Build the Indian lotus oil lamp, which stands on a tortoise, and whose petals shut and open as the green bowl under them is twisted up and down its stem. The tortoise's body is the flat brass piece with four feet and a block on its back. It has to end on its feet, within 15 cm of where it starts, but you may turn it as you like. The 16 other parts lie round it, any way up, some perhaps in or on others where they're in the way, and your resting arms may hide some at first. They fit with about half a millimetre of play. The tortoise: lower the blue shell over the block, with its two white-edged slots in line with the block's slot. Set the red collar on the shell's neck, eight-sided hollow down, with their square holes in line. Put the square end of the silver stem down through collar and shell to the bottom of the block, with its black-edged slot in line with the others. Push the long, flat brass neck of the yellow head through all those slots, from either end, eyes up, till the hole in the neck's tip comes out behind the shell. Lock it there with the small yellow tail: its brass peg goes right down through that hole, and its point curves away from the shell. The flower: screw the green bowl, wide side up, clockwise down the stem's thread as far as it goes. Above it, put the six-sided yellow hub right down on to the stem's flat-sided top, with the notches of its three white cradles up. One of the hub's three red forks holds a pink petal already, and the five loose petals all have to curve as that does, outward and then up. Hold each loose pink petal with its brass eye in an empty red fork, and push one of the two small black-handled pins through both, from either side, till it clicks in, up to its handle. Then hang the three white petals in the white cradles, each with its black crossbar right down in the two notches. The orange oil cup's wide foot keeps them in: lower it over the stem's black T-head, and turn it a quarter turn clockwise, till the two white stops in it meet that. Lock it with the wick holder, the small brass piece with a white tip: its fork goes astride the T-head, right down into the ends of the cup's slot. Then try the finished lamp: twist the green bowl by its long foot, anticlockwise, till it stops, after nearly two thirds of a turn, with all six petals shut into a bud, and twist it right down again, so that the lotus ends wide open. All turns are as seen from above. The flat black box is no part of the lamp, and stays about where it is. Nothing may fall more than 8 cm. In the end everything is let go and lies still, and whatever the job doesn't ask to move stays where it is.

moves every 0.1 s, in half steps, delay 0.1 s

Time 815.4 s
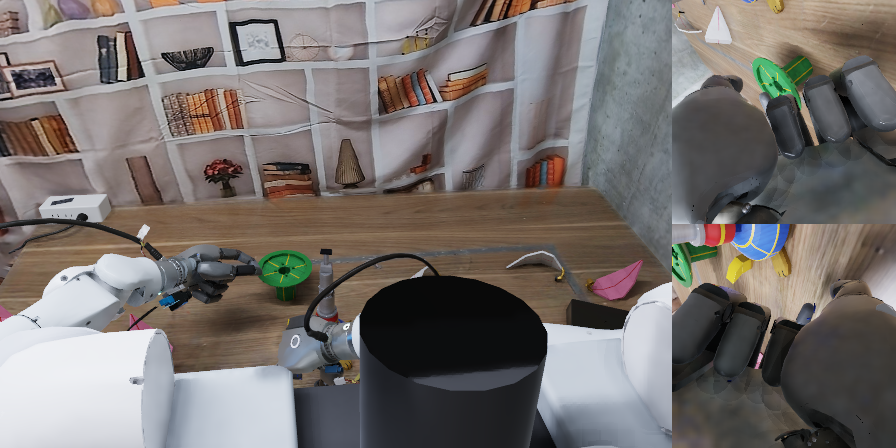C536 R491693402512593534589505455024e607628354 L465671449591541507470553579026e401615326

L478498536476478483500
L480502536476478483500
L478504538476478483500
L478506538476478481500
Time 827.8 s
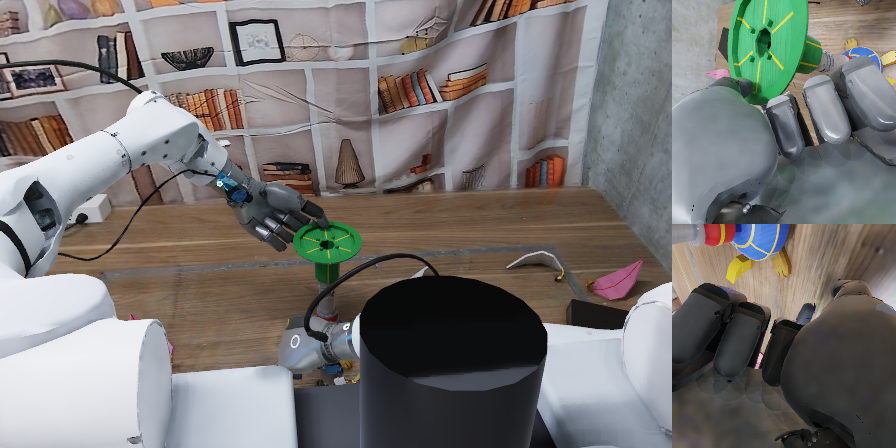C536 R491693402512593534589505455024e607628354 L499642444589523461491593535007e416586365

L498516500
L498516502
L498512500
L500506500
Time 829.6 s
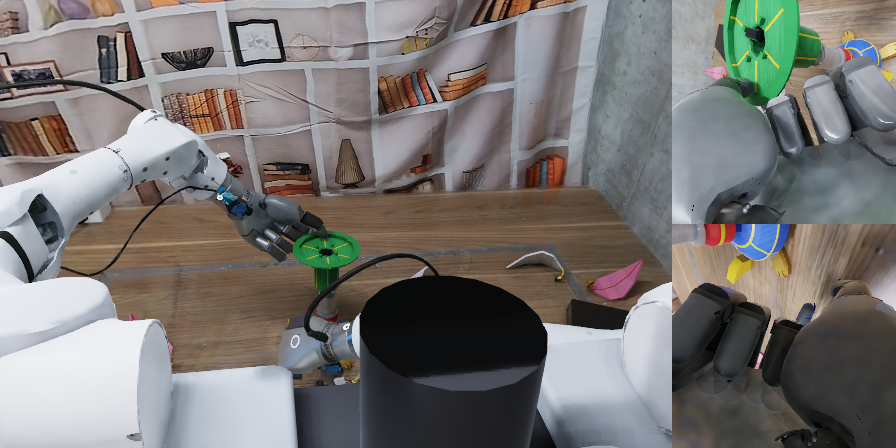C536 R491693402512593534589505455024e607628354 L499648445590522462492593536006e416589364

hold
hold
hold
L498490500502500500497
L498478500506500501497
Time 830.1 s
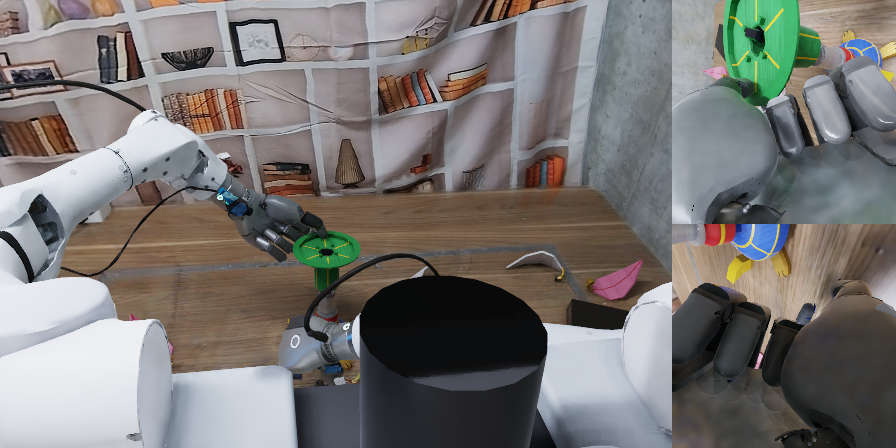C536 R491693402512593534589505455024e607628354 L499648445590523462492593537006e416589364

L498476498512500499497
L500474496514500497497
L502480496513500495497
L500492496508500497497
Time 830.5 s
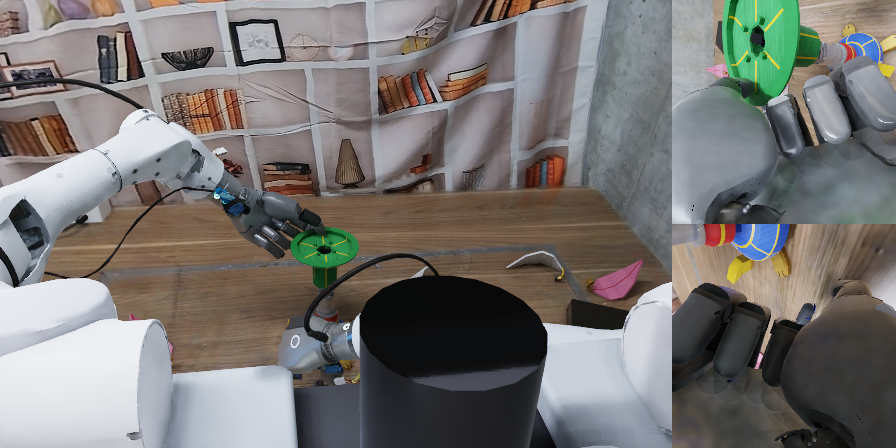C536 R491693402512593534589505455024e607628354 L498645444590525464492590543006e412590361

L502504496
L504508496
L504510496
L502508496
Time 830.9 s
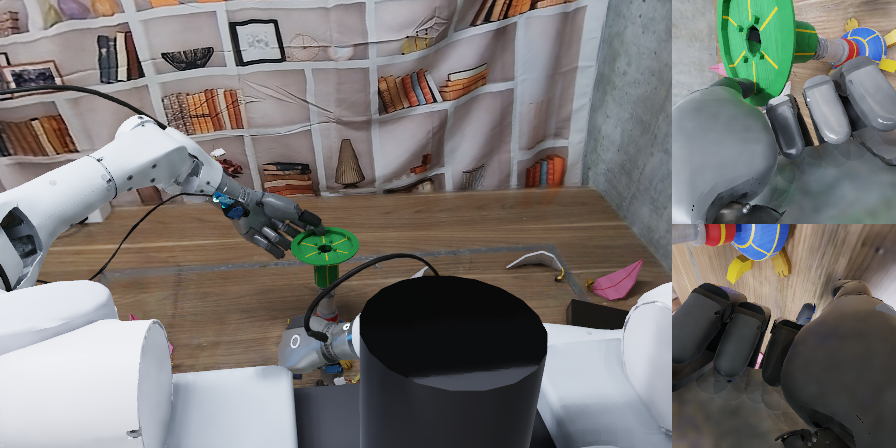C536 R491693402512593534589505455024e607628354 L498645444590526465493588546005e411591360

L501508494
L501506494
L503506494
L503506494
L500506496
L500506496
L500506496
L500502496502502502498
L498496496504502502498
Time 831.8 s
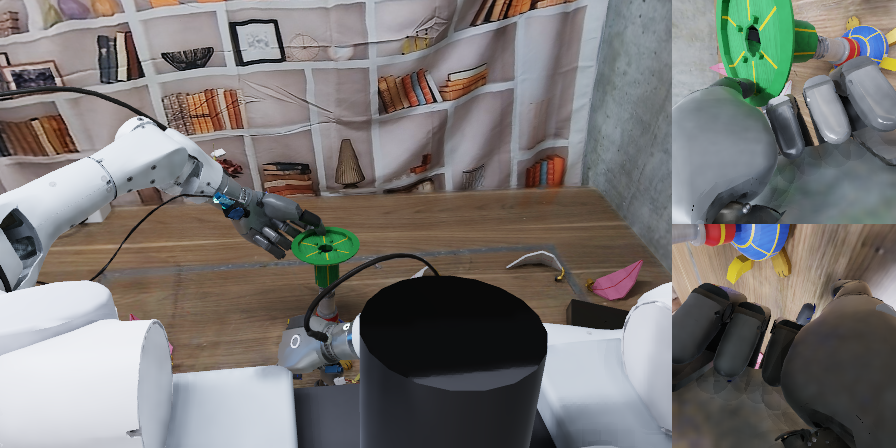C536 R491693402512593534589505455024e607628354 L499645444590526465493588547005e411591359

L500496496506500503498
L500496496508500501498
L500500498506500501498
L500504498
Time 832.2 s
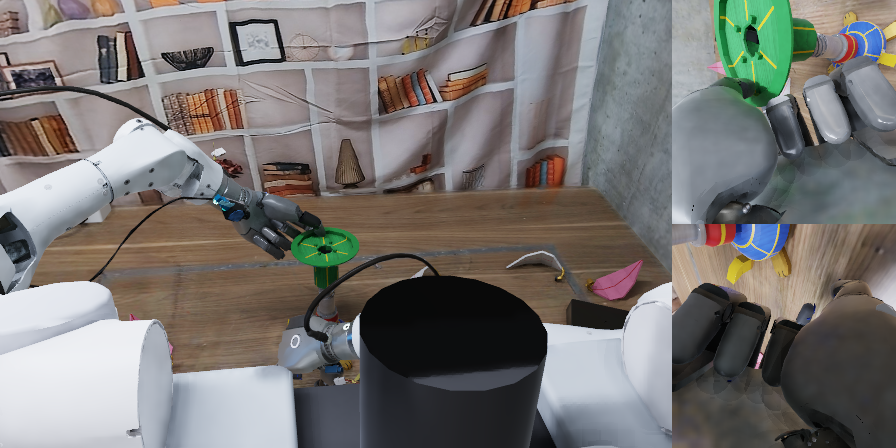C536 R491693402512593534589505455024e607628354 L498645444590529466492586550005e409591358

L502510498
L502514496
L503514494
L501516494
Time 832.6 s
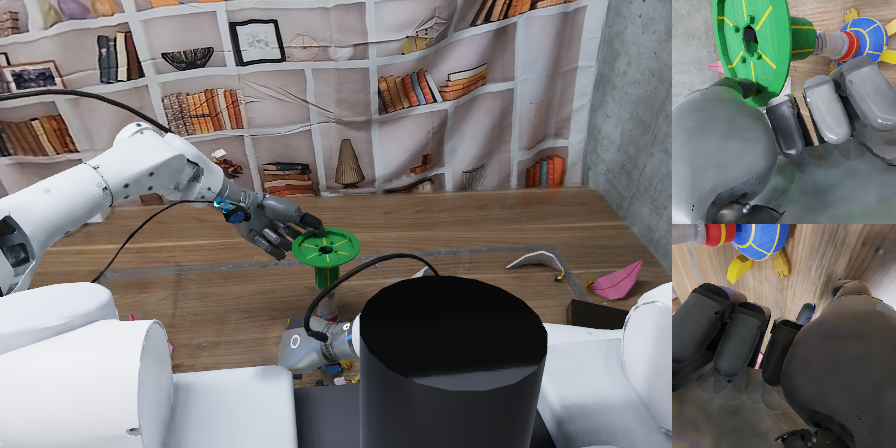C536 R491693402512593534589505455024e607628354 L499646444590529467492585552004e409592357

L500500500500500500499
hold
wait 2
L498498500504500500499
L496494502506500503499
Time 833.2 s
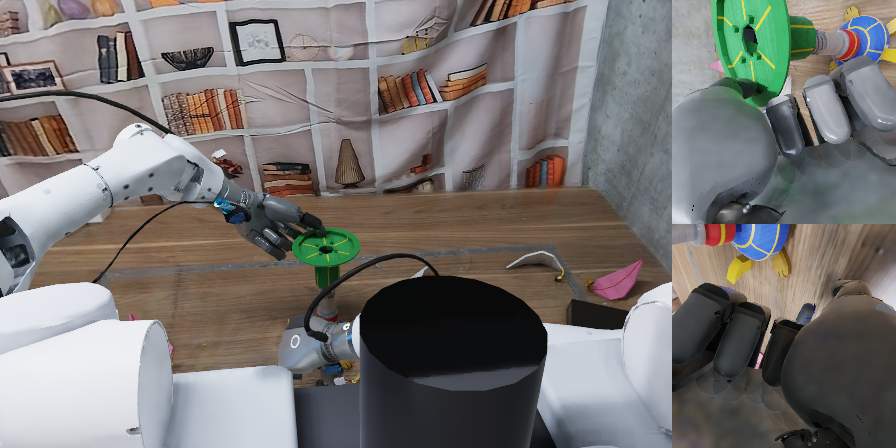C536 R491693402512593534589505455024e607628354 L499646444590529467492585552004e409592357

L496488500510500503499
L498484500514500503499
L498492500510500503499
L500500500506500501499
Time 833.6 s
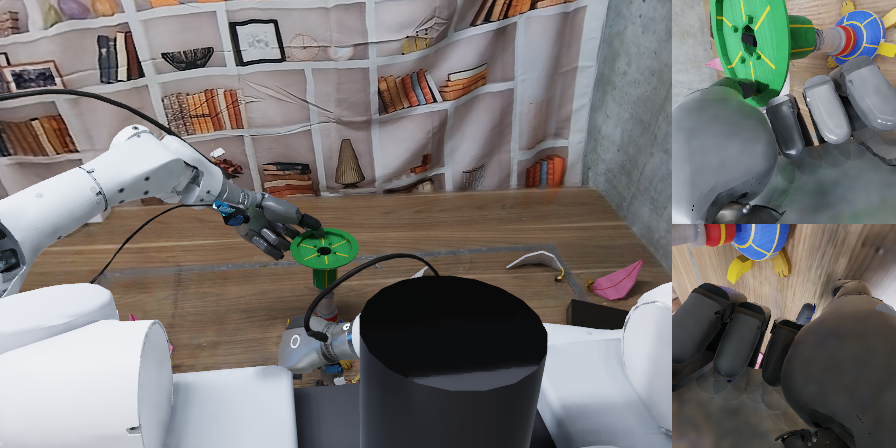C536 R491693402512593534589505455024e607628354 L498646443589533469490582557004e407592355

L504504500
L506506501
L504500500
L504496502
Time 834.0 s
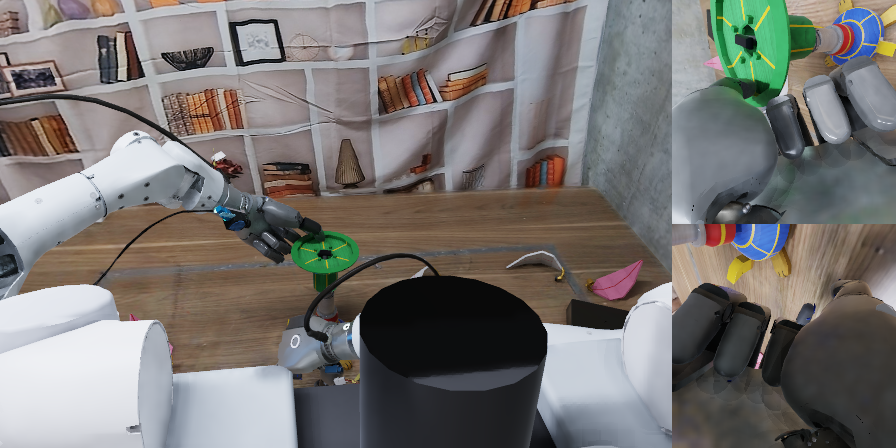C536 R491693402512593534589505455024e607628354 L498647443589534469489581558004e407593354

L502494502
L502494502
L502494502
L504494502
L502496502
L502496502
L502496502
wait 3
L500488504
L497478506502500500499
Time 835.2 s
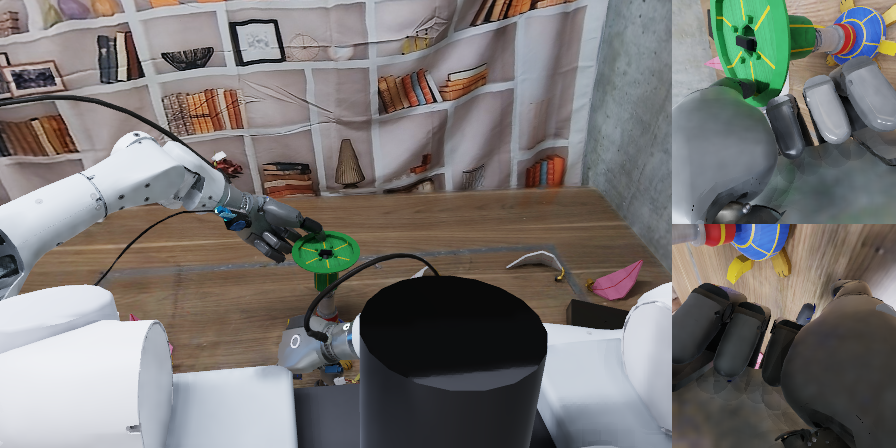C536 R491693402512593534589505455024e607628354 L499647443589534469489581558004e407593354

L497480506
L498488504504500500499
L498502500
L498510498
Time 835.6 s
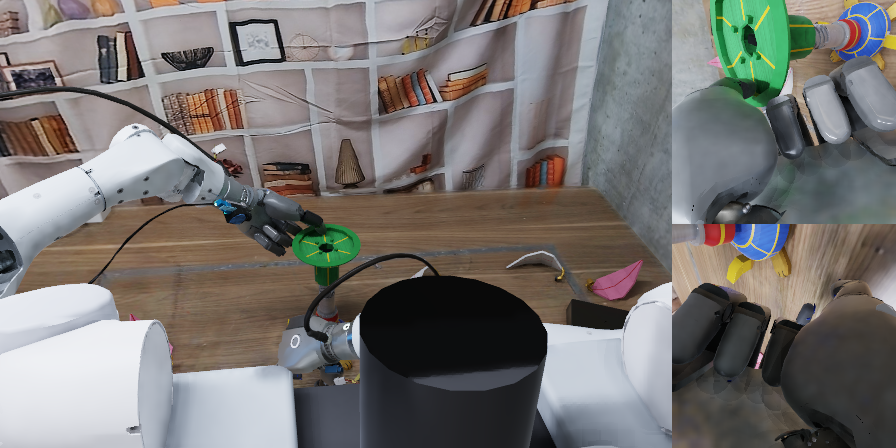C536 R491693402512593534589505455024e607628354 L499644444589535470490579560004e407592355

L498516496
L498516498
L498512498
L496508500
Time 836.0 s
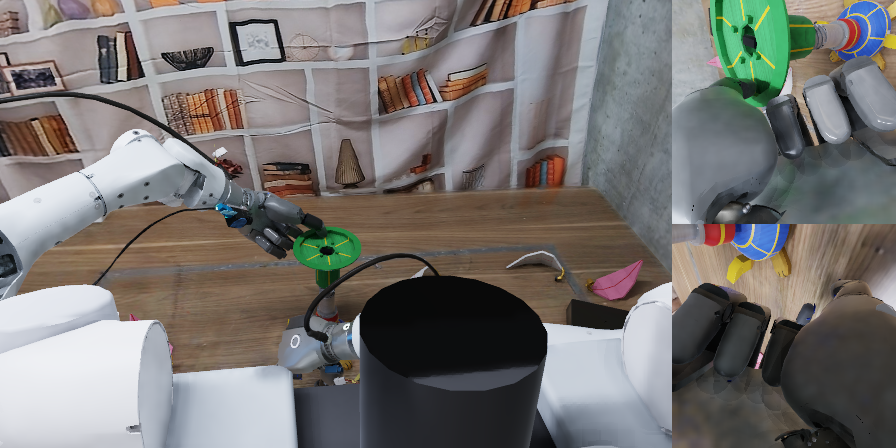C536 R491693402512593534589505455024e607628354 L499645444589535470490579560004e406593354

L496506500
L498504500
L498504498
L496504500
L496504500
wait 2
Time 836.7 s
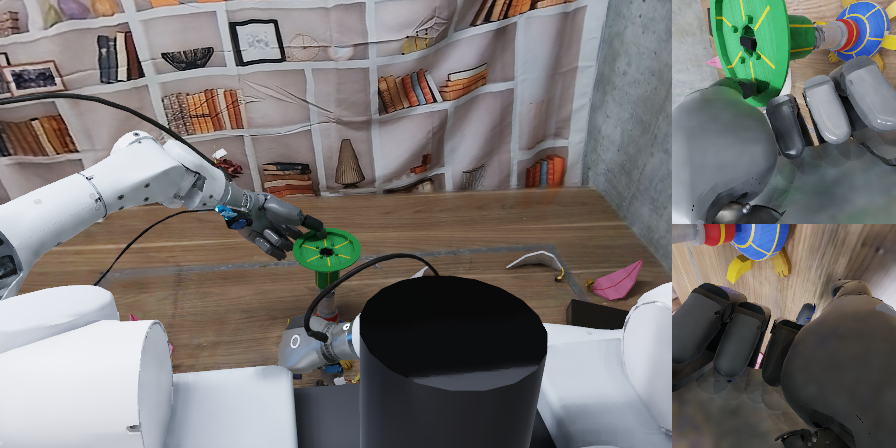C536 R491693402512593534589505455024e607628354 L499646444589535470489579560004e406593354

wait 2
L500504500
L498506500
L498508500
L500508500
L500510500
L500512500
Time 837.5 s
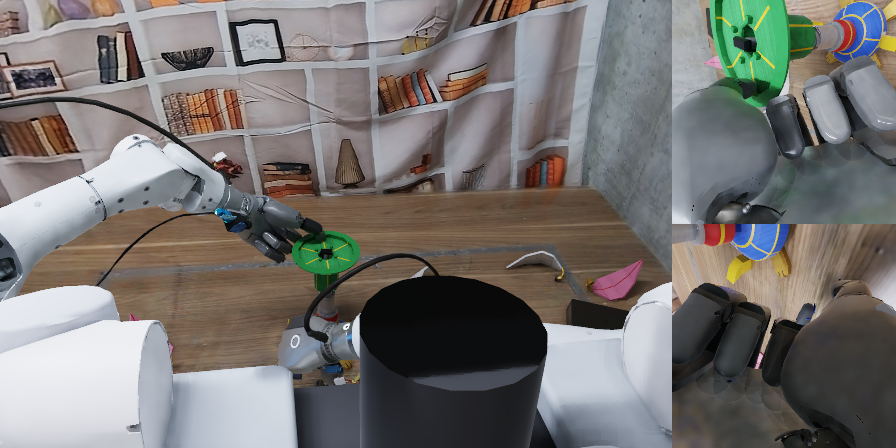C536 R491693402512593534589505455024e607628354 L499647444589535470489579560004e406593354

L500518500
L500500500
L500500500500500500499
hold
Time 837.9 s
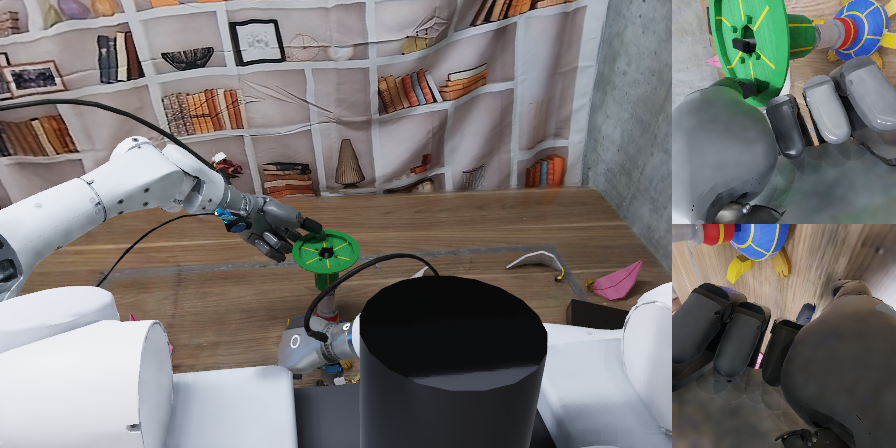C536 R491693402512593534589505455024e607628354 L499647444589534470490579561004e406594354

hold
hold
hold
L498490502
L498476504
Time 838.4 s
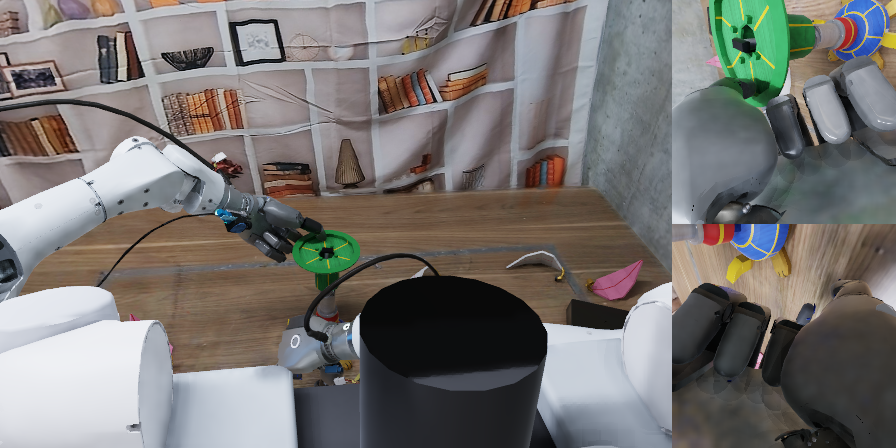C536 R491693402512593534589505455024e607628354 L499647444589534470490579561004e406593354

L498474504500498502499
L500472502502498502499
L500486500
L500498500
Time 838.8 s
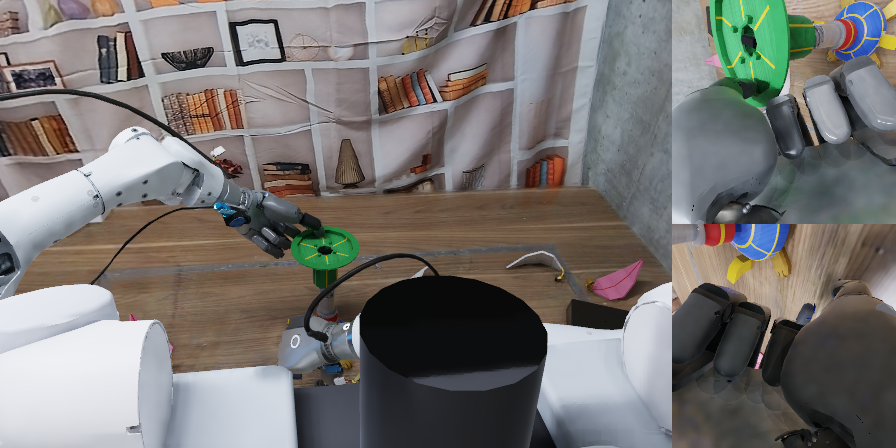C536 R491693402512593534589505455024e607628354 L498645444589536471488579560004e406592354

L500508498
L500506498
L502506500
L504506500
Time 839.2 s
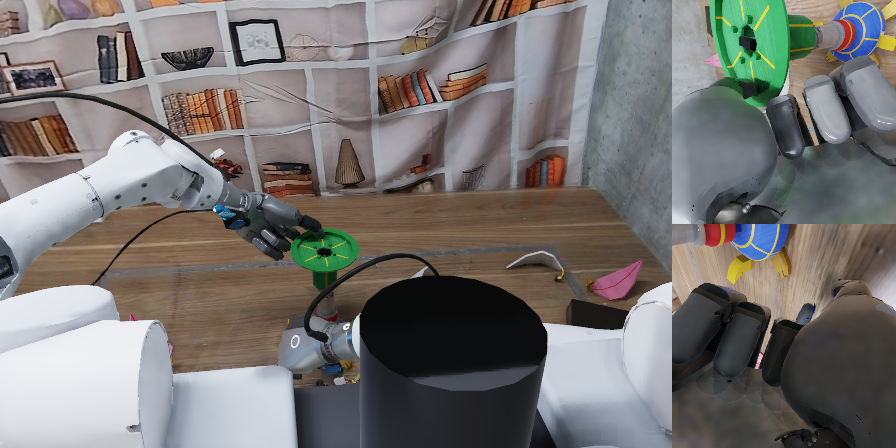C536 R491693402512593534589505455024e607628354 L498646443589536471488579560004e406593353

L504504500
hold
L504496502
L502496502
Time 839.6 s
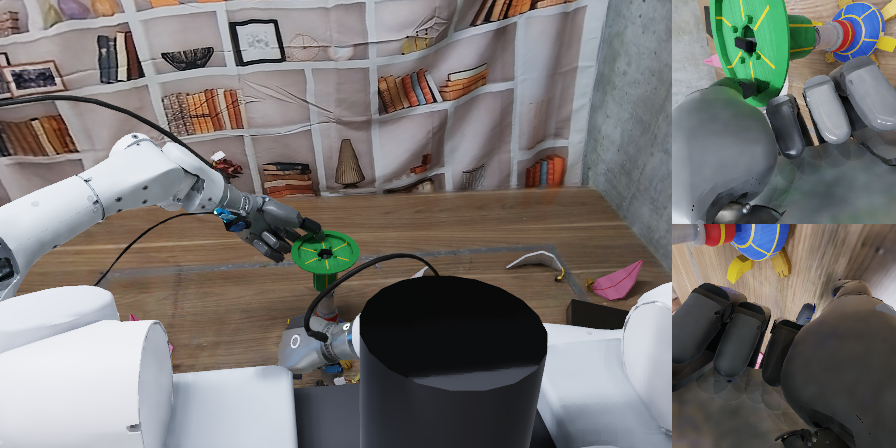C536 R491693402512593534589505455024e607628354 L498647443589536471488579560004e406593353

hold
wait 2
L500502502
L502504502
L502508500
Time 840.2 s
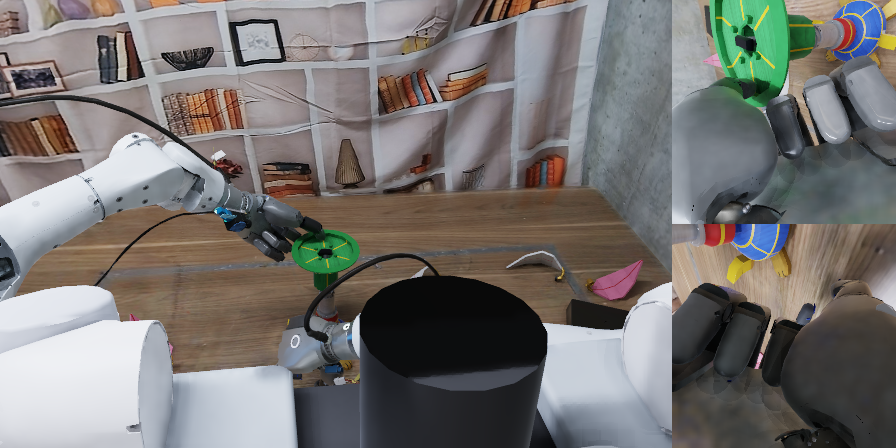C536 R491693402512593534589505455024e607628354 L498647444589536471488579561004e406593353

L500510500
L500514500
L500520498
L500500500
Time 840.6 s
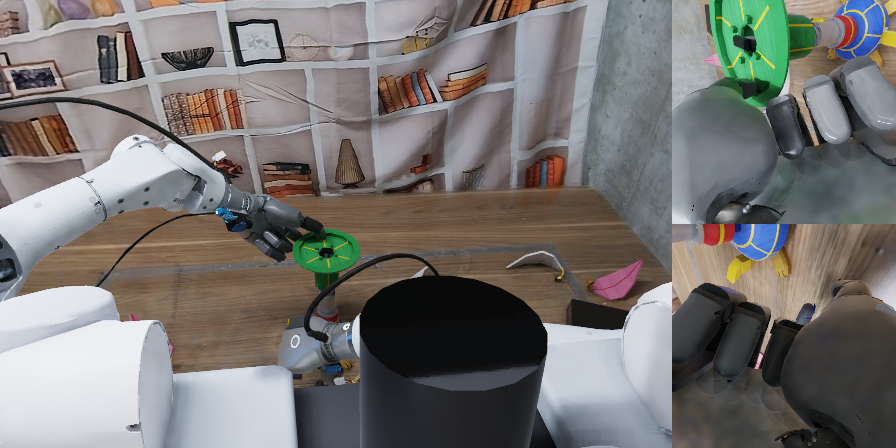C536 R491693402512593534589505455024e607628354 L499647444589535471489578561004e406593354

L500500500500500500499
hold
hold
hold
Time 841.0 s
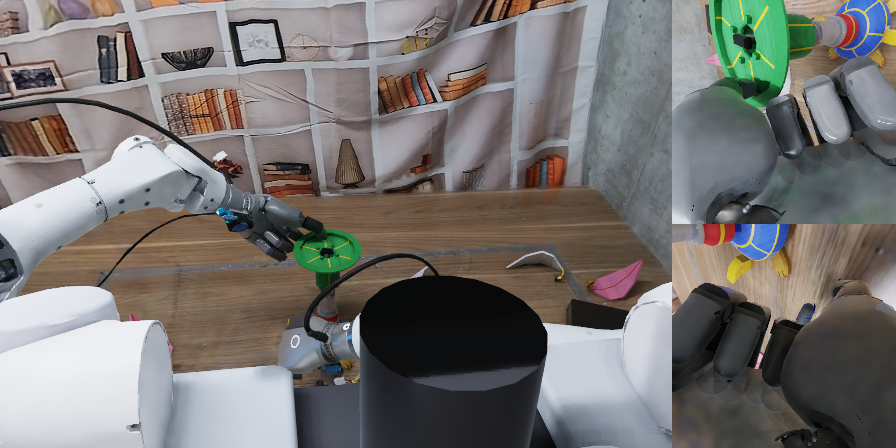C536 R491693402512593534589505455024e607628354 L499647444589535471489578562004e406594354

hold
L496490500
L494474501
L494478499
L498482500500500500499
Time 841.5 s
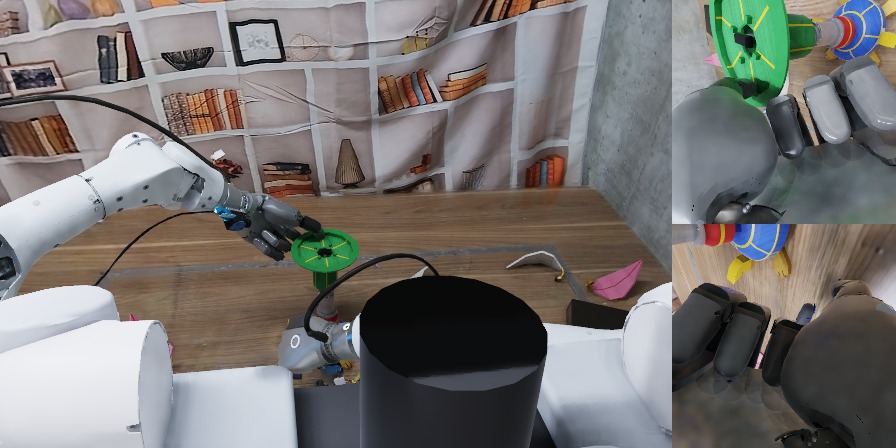C536 R491693402512593534589505455024e607628354 L498646444589536471488578561004e406593354

L500498496
L502504496
L502508496
L502510496
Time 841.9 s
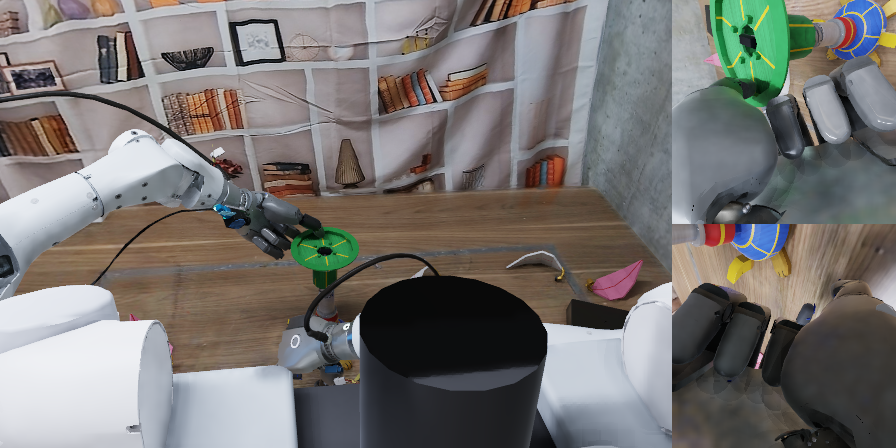C536 R491693402512593534589505455024e607628354 L498646444589536471488578561004e406593353

L502506498
hold
hold
hold
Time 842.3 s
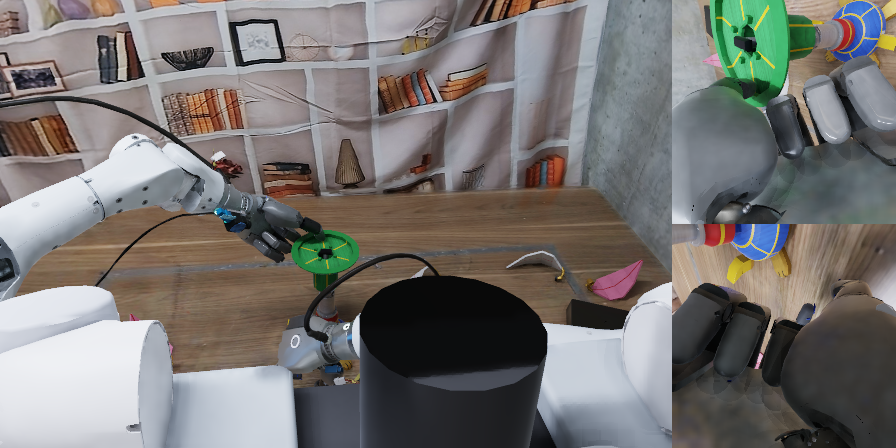C536 R491693402512593534589505455024e607628354 L498647444589536471488579561004e406593353

L500500500
L500504500
L500506500
L500508498498500500499
L500512500
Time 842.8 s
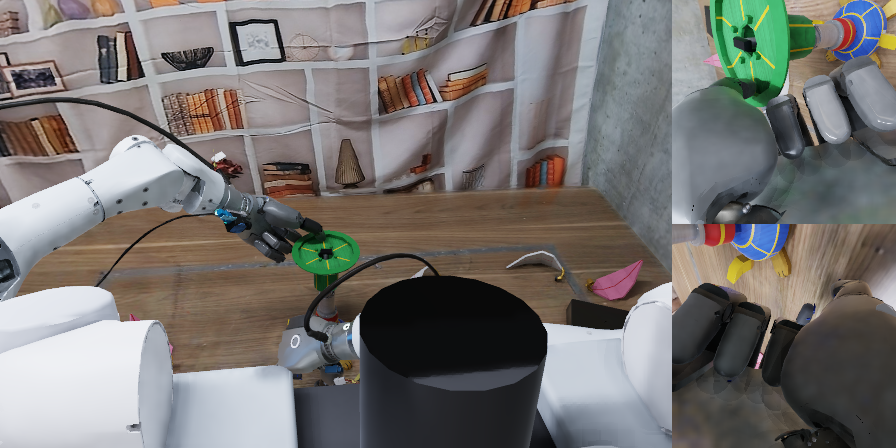C536 R491693402512593534589505455024e607628354 L498647444589536471489578561004e406593353

L500518500
L500500500
L500500500500500500499
hold
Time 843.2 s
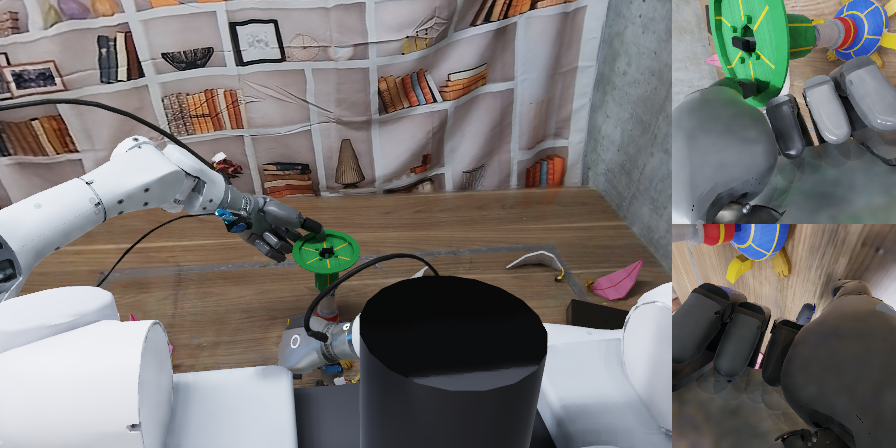C536 R491693402512593534589505455025e607628354 L499647444589535471489579561004e406594353

hold
hold
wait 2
L498486502
L497474506
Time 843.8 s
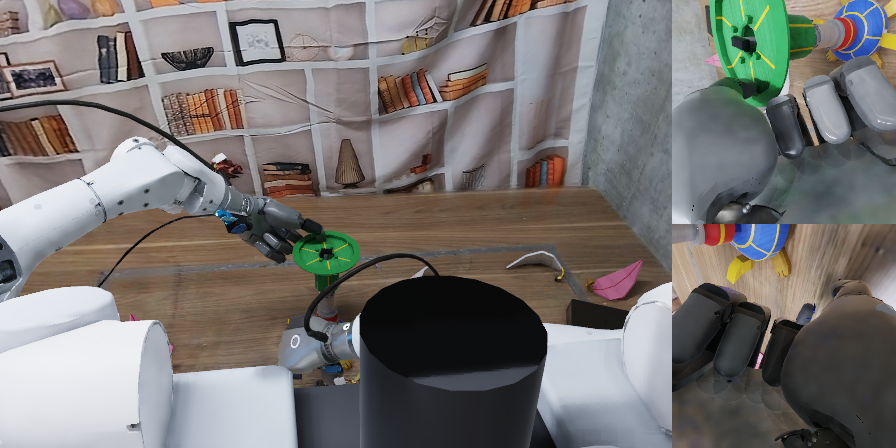C536 R491693402512593534589505455025e607628354 L499648444589535471489579561004e406594353

L500472504
L504474502498500500499
L504490498
L502500498
